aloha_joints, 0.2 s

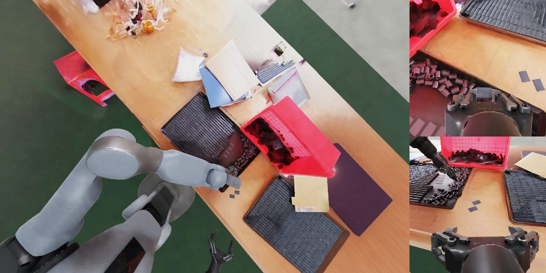R joints -117 70 69 135 26 -29 -29, 299 -329 105, 78 22 -59, 26 -96 -1, 103. L joints 140 82 -82 -79 -112 24 -4, 562 -148 67, 28 -45 -84, -86 -51 -2, 31. Camera 516 109 829, 7 6 -100, 76 -65 1
[2.438, 1.436, -1.428, -1.385, -1.955, 0.417, -0.076, 0.30, -2.050, 1.227, 1.199, 2.357, 0.452, -0.514, -0.514, 1.00]

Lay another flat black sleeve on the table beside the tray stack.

[2.468, 1.490, -1.470, -1.379, -1.994, 0.381, -0.146, 0.26, -2.050, 1.227, 1.199, 2.357, 0.452, -0.514, -0.514, 1.00]
